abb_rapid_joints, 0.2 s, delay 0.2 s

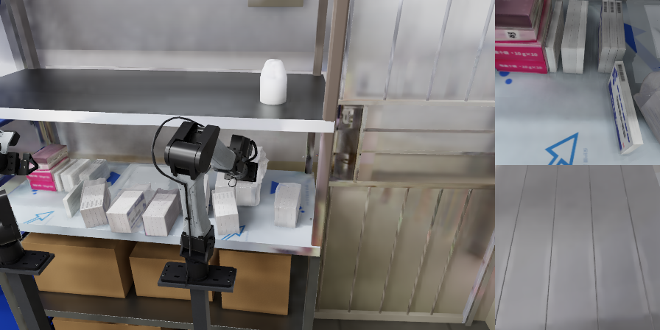R joints -15 86 41 9 -9 -6, 407 -360 125, 82 -5 -57, -7 -100 0, 66. L joints 43 28 42 -56 34 25, 189 325 230, 83 1 -55, 2 -100 2, 98. Camera -750 -506 783, 88 10 -47, 11 -99 0
T_ROB_R: MoveAbsJ [-14.6,85.7,41.3,9.2,-8.9,-6.1], vmax, fine, tool0;
T_ROB_R: g_MoveTo 66.1;
T_ROB_L: MoveAbsJ [42.8,28.1,42.4,-56.0,34.0,25.1], vmax, fine, tool0;
T_ROB_L: g_MoveTo 98.2;

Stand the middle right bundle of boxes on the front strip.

T_ROB_R: MoveAbsJ [-16.0,75.8,36.3,6.7,-10.4,-6.9], vmax, fine, tool0;
T_ROB_R: g_MoveTo 25.8;
